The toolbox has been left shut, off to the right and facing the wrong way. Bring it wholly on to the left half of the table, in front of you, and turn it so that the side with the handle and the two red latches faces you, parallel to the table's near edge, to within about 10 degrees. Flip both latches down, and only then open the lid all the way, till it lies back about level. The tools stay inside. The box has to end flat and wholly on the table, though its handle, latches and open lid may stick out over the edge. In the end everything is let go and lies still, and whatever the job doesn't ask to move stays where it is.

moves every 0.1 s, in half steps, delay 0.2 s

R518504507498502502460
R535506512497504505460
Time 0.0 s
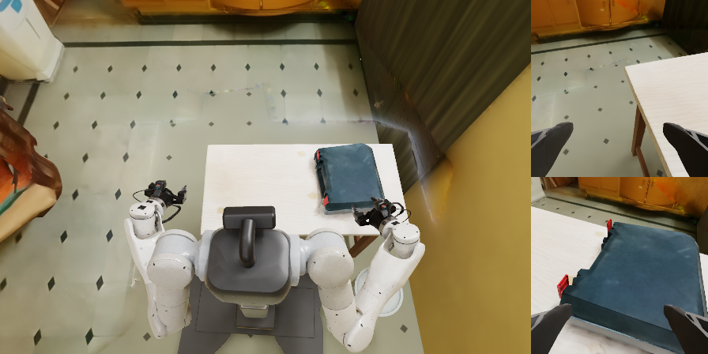C563 R595786369470558576592495539083e568767262 L416787390519559579597502476083e429776269

R564510524492508512460
R588514532491512516460e579480538
R608518540489514516461e591472550
R616526541485516519477
R613530556486520521500
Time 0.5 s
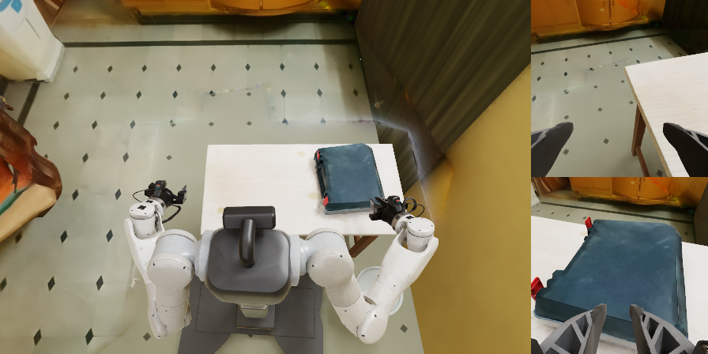C563 R610788375470559575594505533014e579765269 L416787390519559579597502476083e429776269

R604534565486522523500
R580542584486522523500
R561550596486524523500e546478609
R531556606486524523500
R515558609486524521500
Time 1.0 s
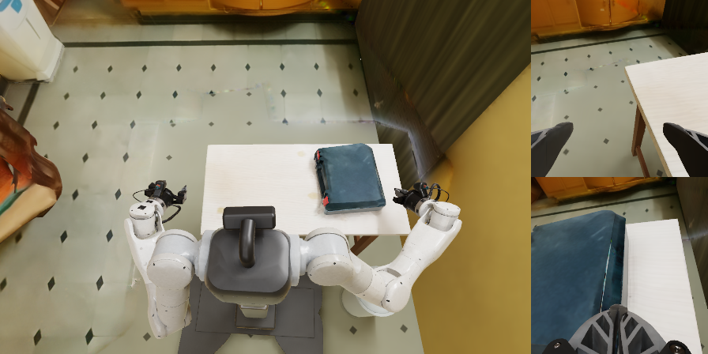C563 R636799394472563572595529511000e596759293 L416787390519559579597502476083e429776269

R498550606489522518500
R495544601491522516500
R490534575494516513500
R490524555496510511500
R499510527499504504500
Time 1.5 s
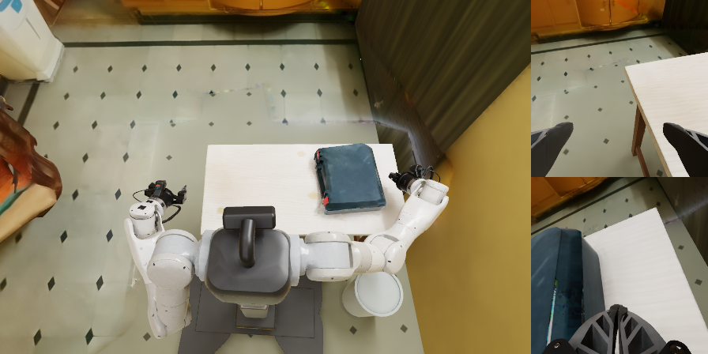C563 R638811415477567571590542490000e598758315 L416787390519559579597502476083e429776269

R498502511
hold
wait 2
R491506516498500502500
R483512530
R474516546497498505500
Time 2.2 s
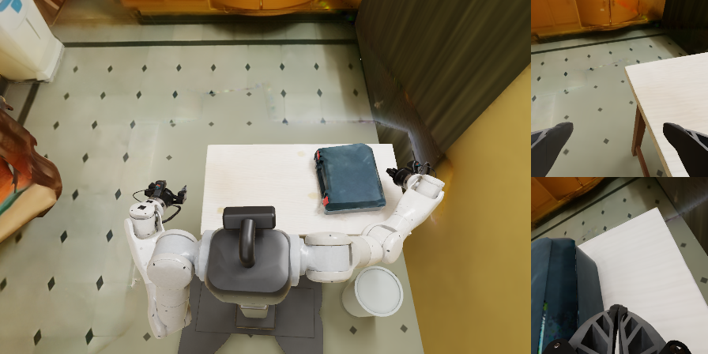C563 R637813421476567570589545487000e596756324 L416787390519559579597502476083e429776269

R471518552495498507500
R471512548497500507500
R469508541
R472506526498498502500
R473502518e492504510
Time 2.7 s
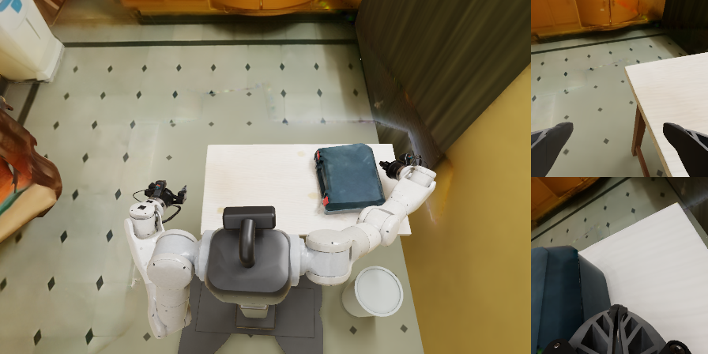C563 R631817431474568568587548486000e594750336 L416787390519559579597502476083e429776269

R474500513500494500500
R469502510500492500500
R460502512500488500500
R446504517500486500500
R434504519500482500500
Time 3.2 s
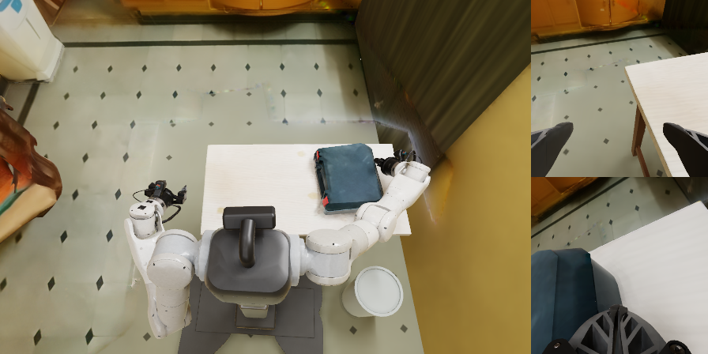C563 R626817434472569567588547489000e592750338 L416787390519559579597502476083e429776269

R430504520500480500500
R426504518500478500500
R424502519500476502500
R422502517500476502500
R425502513500478500500
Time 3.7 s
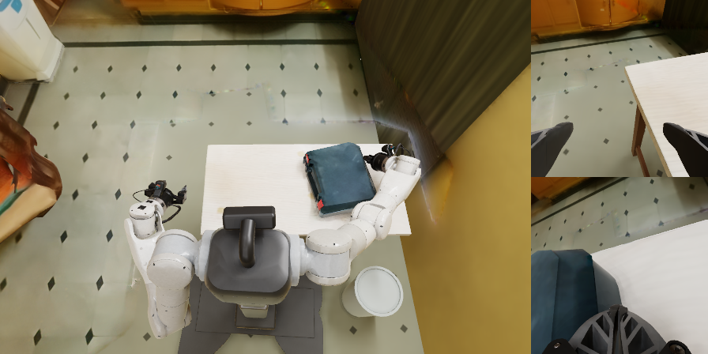C563 R613817438463569562589545503000e590752340 L416787390519559579597502476083e429776269

R423502511502478500500
R422504507500478500500
R422506505500478500500
R423504503500478500500
R422504499500476500500
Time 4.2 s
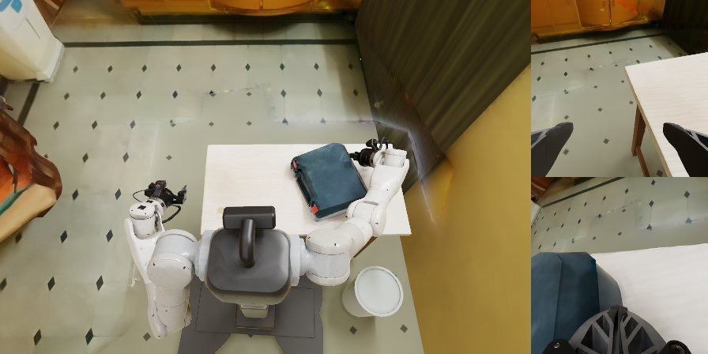C563 R595817441453570554588543521000e586753342 L416787390519559579597502476083e429776269

R422504497500476500500
R422504495500478500500
R421504493500478500500
R422504489500476500500
R422504487500476500500
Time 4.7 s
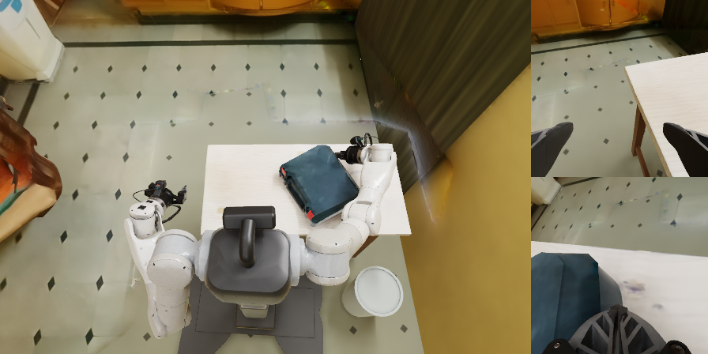C563 R581817441446570546584541535000e583756343 L416787390519559579597502476083e429776269

R424506484500478500500
R423506482500478502500
R424504478500478502500
R426504476500476500500
R435504478500480500500
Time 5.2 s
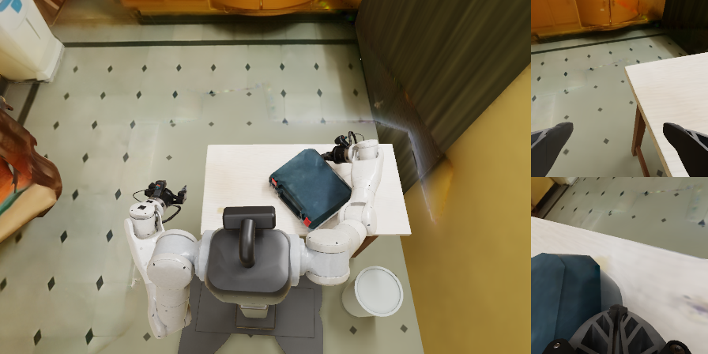C563 R563817438439570536576540552000e581759342 L416787390519559579597502476083e429776269

R441504481500482500500
R462504485498490500500
R478504490498494502500
R489504494
R491504494
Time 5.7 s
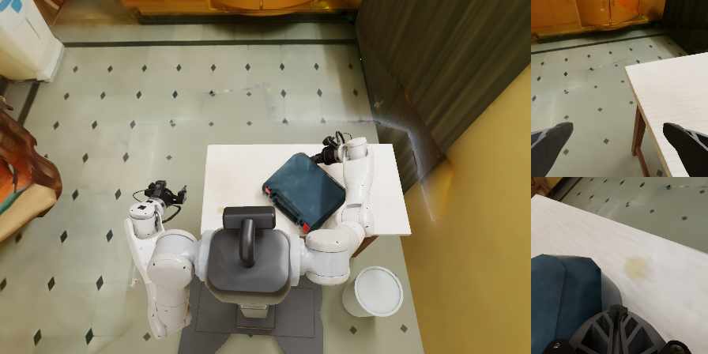C563 R554817436436571529570538560000e579760341 L416787390519559579597502476083e429776269

R491504494
R491504494
R491504494
R491504494
R508492500498498502540
R526480507498498502540
R550446486504500497540
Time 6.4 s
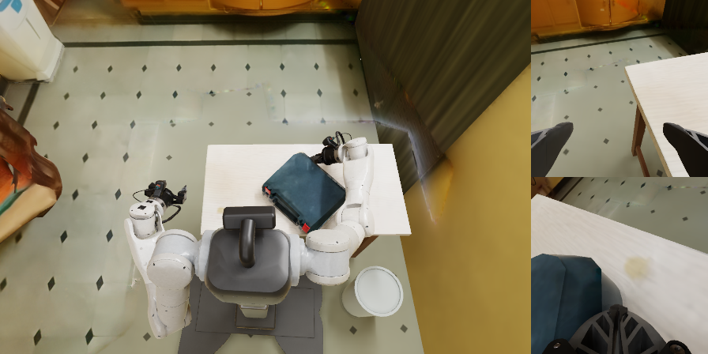C563 R554817435436571529570538560004e580760340 L416787390519559579597502476083e429776269

R566420461510498490540
R571420425517496484540
R567430403519496484526
R562462380515496483510e575484353
R560484368515496483500e561474343
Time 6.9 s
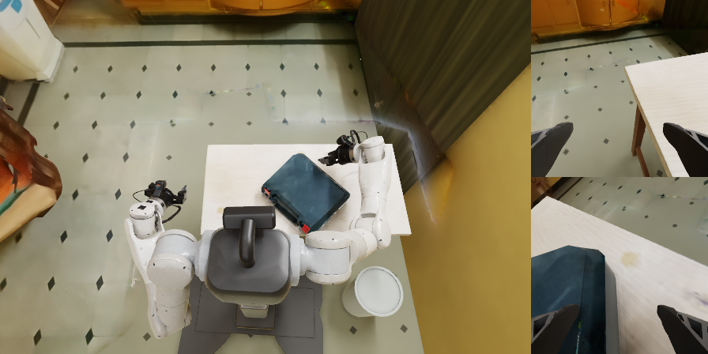C563 R568801426440572534571529564076e591758328 L416787390519559579597502476083e429776269

R558504356513496483500
R557506354513498485500
R556510359511498486500
R554516359511498486500
R539550386508500490500
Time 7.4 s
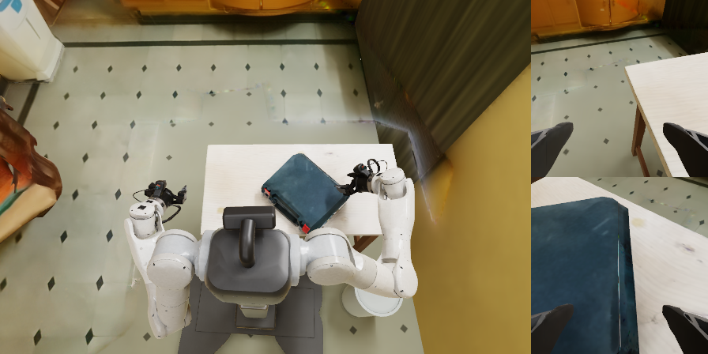C563 R584797391449574544571508570081e599755289 L416787390519559579597502476083e429776269

R524584414505500493500e460496420
R505582452e478498459
R497568474
R497536493
R497512496
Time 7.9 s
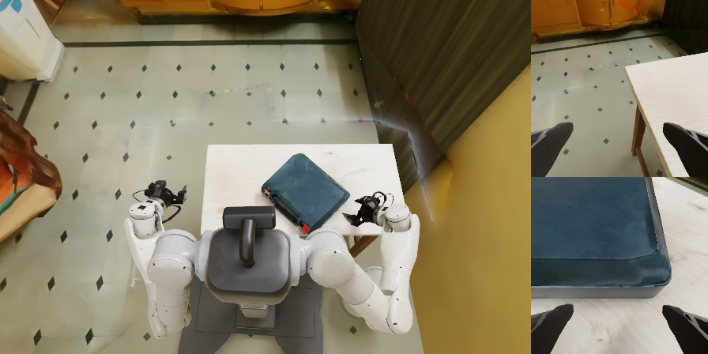C563 R590811373453574547571500571081e592755270 L416787390519559579597502476083e429776269

hold
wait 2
R493514505
R484528511
R475528517
R472520522500498502500
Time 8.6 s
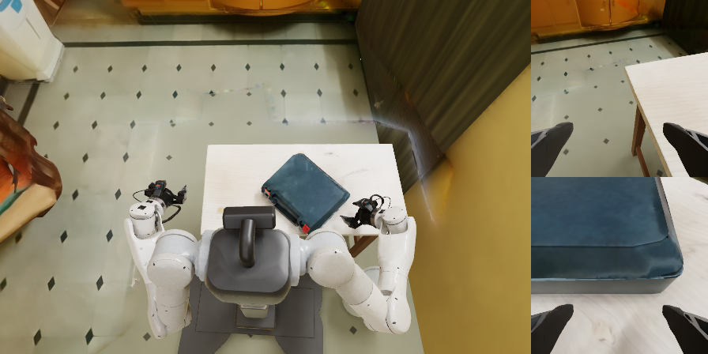C563 R588817373453575547571500570081e592756271 L416787390519559579597502476083e429776269

R476510523
R482504522500496500500
R487500525500494498500
R487500527500492500500
R479496537502488502500
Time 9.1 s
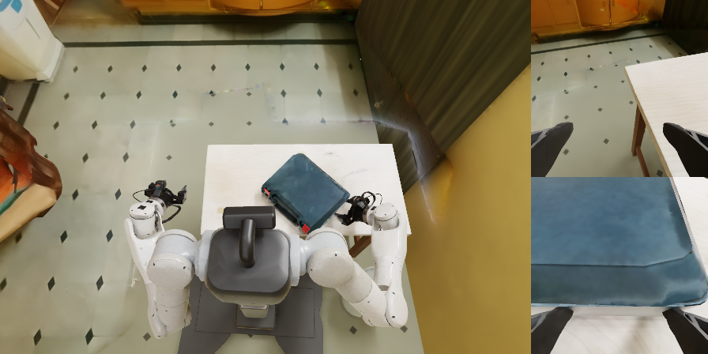C563 R583820378452575546570500572081e592758275 L416787390519559579597502476083e429776269

R476494543502486502500
R470494553500482500500
R464494558500480500500
R459494559500480500500
R457494559500480498500
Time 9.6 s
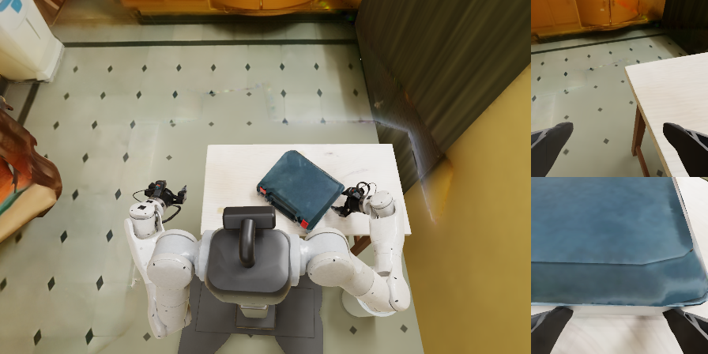C563 R579820387448575540562500579081e596759286 L416787390519559579597502476083e429776269

R456494557500478498500
R454492558500478498500
R452494556500478498500
R450492555500478498500
R445494553500480498500
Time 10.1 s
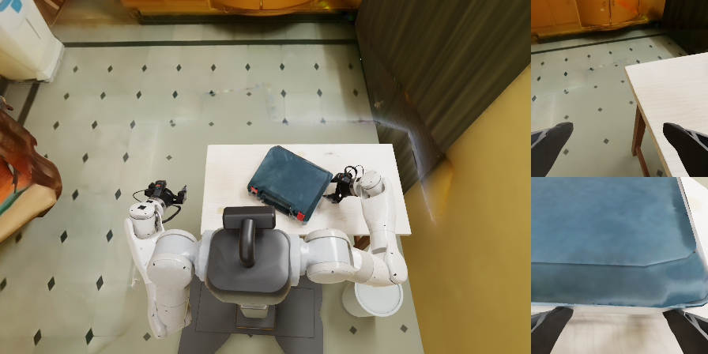C563 R569821402444578528545500589081e597760307 L416787390519559579597502476083e429776269

R443494552500480500500
R441494550500478500500
R438492549500478498500e480488573
R435492545500480498500e479484571
R437494541500478498500
